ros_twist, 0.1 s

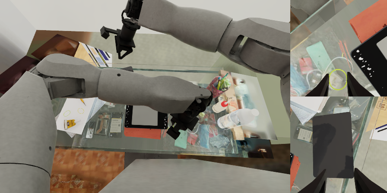R 587 175 145, -28 42 -86, 95 25 -19, 39. L 267 -84 57, -24 18 -95, 64 77 -1, 25. Base. Head 0 69. Camera 161 59 702, 36 0 -93, -1 -100 0

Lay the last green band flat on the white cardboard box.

right_twist: {linear: {x: 0.000, y: 0.000, z: 0.000}, angular: {x: 0.00, y: 0.00, z: 0.00}}
right_gripper: {position: 0.040}
left_twist: {linear: {x: 0.058, y: 0.139, z: 0.027}, angular: {x: -0.01, y: 0.00, z: 0.44}}
left_gripper: {position: 0.023}
cmd_vel: {linear: {x: 0.000, y: 0.000}, angular: {z: 0.00}}
head: {pan: 0.00, tilt: 0.00}
